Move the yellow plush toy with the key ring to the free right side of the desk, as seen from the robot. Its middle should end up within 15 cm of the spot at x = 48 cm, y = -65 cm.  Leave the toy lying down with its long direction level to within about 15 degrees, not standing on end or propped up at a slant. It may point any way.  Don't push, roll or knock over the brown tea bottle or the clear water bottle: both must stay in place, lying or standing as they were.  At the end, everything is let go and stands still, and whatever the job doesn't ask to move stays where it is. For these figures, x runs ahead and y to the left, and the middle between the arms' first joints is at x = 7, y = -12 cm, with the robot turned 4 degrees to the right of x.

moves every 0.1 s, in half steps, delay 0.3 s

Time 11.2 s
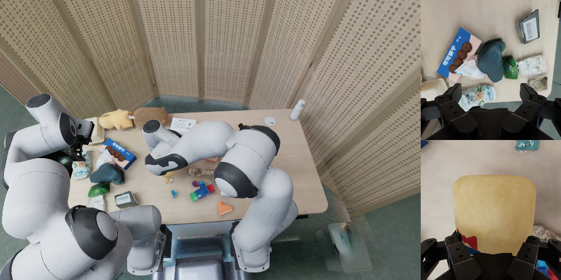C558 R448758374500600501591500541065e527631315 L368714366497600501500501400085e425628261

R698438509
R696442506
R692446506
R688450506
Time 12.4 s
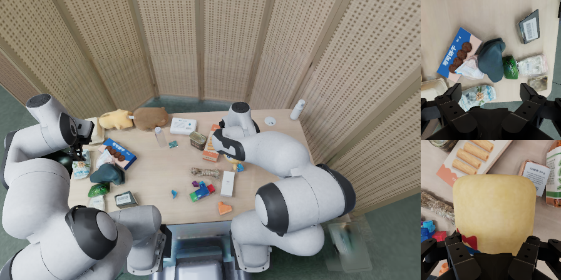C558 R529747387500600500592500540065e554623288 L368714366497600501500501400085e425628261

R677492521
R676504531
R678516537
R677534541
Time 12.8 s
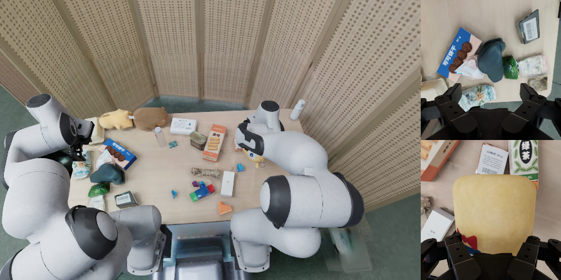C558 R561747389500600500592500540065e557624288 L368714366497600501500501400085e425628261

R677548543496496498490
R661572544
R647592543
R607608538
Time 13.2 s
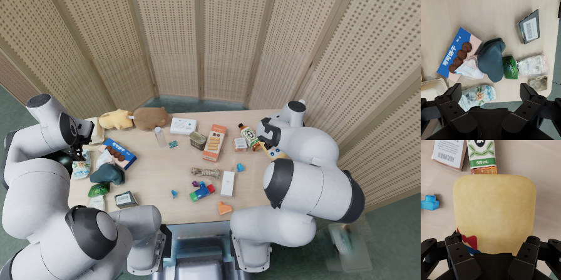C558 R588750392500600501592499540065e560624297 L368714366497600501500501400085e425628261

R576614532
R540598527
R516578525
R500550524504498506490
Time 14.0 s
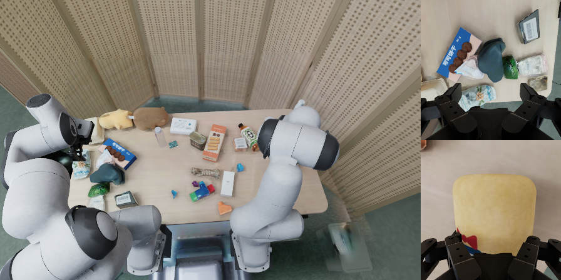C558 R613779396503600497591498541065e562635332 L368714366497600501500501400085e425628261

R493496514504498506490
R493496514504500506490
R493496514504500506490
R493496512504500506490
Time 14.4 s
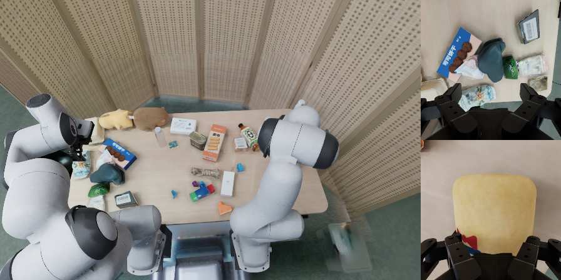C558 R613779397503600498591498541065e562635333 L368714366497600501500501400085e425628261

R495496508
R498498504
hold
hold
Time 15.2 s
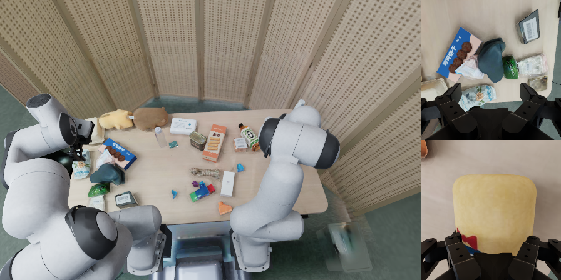C558 R612779399500600500591500541065e563636333 L368714366497600501500501400085e425628261

R500498498500500500520
R500498498500500500520
R500498498500500500520
R500498500500500500513
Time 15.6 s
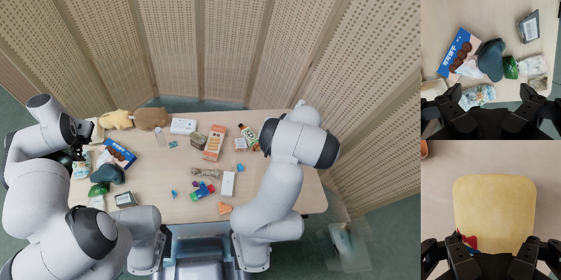C558 R612779399500600500591500541065e563636333 L368714366497600501500501400085e425628261

hold
hold
hold
hold
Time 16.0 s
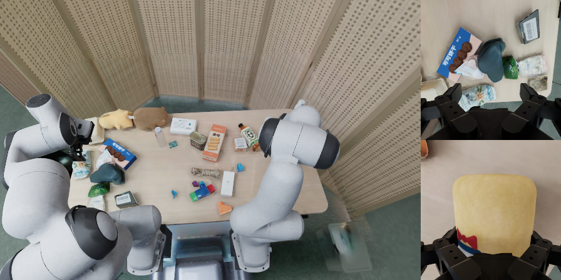C558 R612779399500600500591500541085e563636333 L368714366497600501500501400085e425628261

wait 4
R500490498
R500480498
R500450498
R500424498
R496382498
R492352495
R488346493
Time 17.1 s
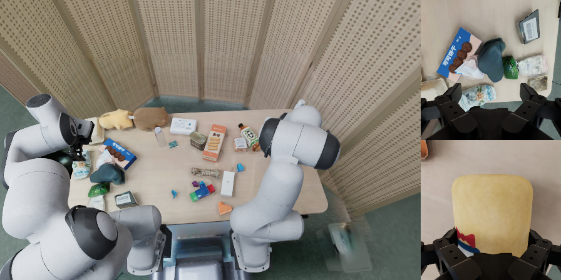C558 R613777399499600500591501541085e563635331 L368714366497600501500501400085e425628261

R487352491
R487386489
R489420487
R493460489
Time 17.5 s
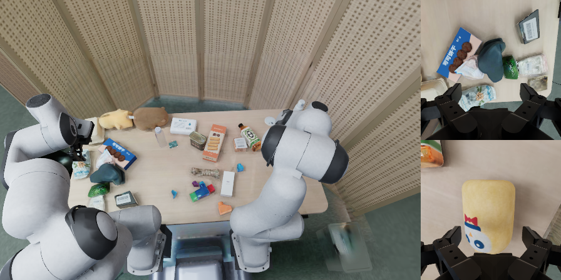C558 R614762400499600499591501542085e562630321 L368714366497600501500501400085e425628261

R495486490
R499498492496502494500
R499502492496502494500
R499502492496502494500
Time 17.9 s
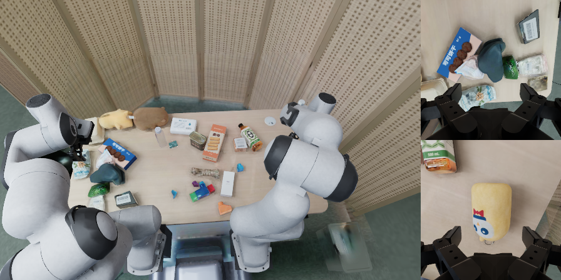C558 R613746400498600501591502542085e562626309 L368714366497600501500501400085e425628261

R499502492496500494500
R496502494
R496502494
R496500494
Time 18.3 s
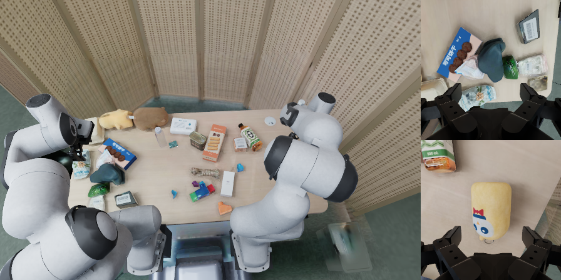C558 R613746400499600500591501542085e562626309 L368714366497600501500501400085e425628261

R498498496
hold
R500496500
R498496500
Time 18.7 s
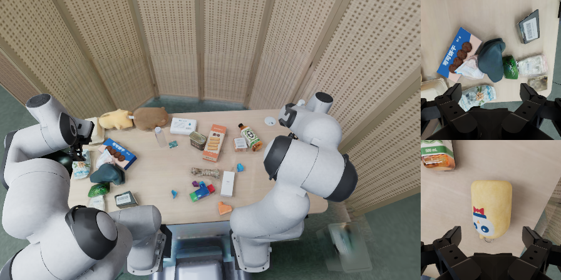C558 R613747399500600499591500542085e561626309 L368714366497600501500501400085e425628261

R498496500
hold
hold
hold
hold
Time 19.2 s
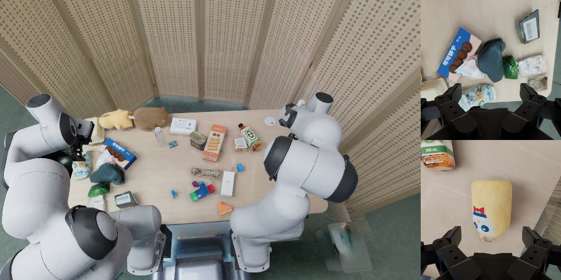C558 R612746399500600499591500542085e561626309 L368714366497600501500501400085e425628261

hold
hold
hold
hold
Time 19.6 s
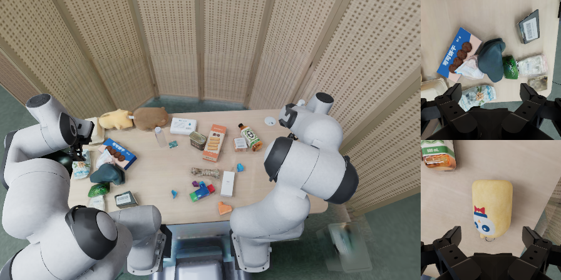C558 R612746398500600499591500542085e561626308 L368714366497600501500501400085e425628261

hold
hold
hold
hold
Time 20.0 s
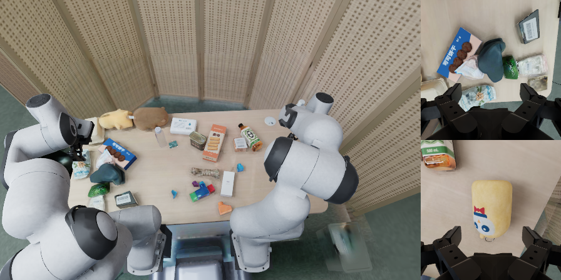C558 R612746399500600500591500542085e561626308 L368714366497600501500501400085e425628261

hold
hold
hold
hold
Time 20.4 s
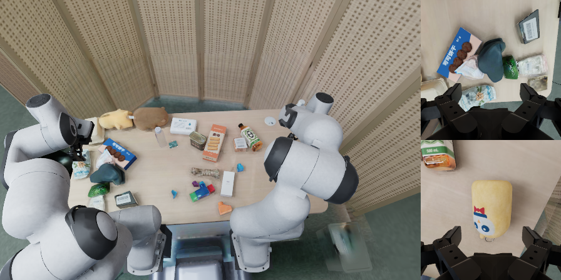C558 R612746399500600500591500542085e561626308 L368714366497600501500501400085e425628261

done
